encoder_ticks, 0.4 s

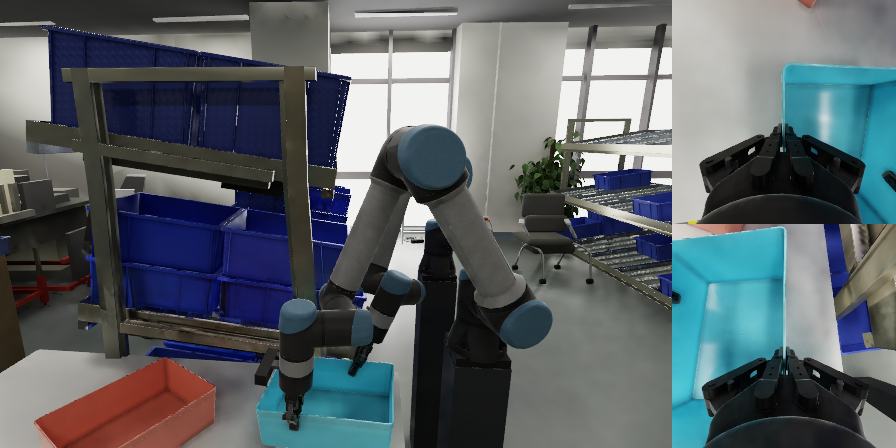R joints -124 -42 102 -166 -107 58, 330 295 81, 40 7 -91, -7 -99 -10, 3. L joints -167 -57 124 -159 -97 17, 458 515 83, 7 -11 -99, -7 -99 11, 3. Camera 304 1259 718, 8 -97 -22, -100 -8 0
633,1565,3207,155,831,2711,3,153,1401,3456,238,946,2243,3

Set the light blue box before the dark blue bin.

633,1519,3219,188,832,2709,0,153,1348,3460,288,946,2240,0
